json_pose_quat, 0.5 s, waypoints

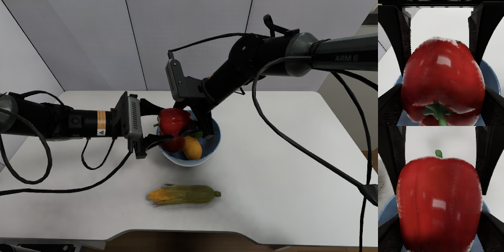R 307 15 185, 3 61 -79, 93 28 25, 67. L 294 55 184, 35 -84 -41, -93 -26 -26, 71. Camera -1 -20 523, 65 3 -76, 2 -100 -2
{"right": {"position": [0.307, 0.015, 0.185], "rotation": [0.170, -0.533, -0.781, -0.276], "gripper": 0.067}, "left": {"position": [0.294, 0.055, 0.184], "rotation": [0.233, 0.624, -0.560, 0.492], "gripper": 0.071}}

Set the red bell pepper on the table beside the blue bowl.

{"right": {"position": [0.307, 0.014, 0.183], "rotation": [0.169, -0.535, -0.781, -0.275], "gripper": 0.033}, "left": {"position": [0.295, 0.054, 0.183], "rotation": [0.234, 0.625, -0.560, 0.490], "gripper": 0.030}}
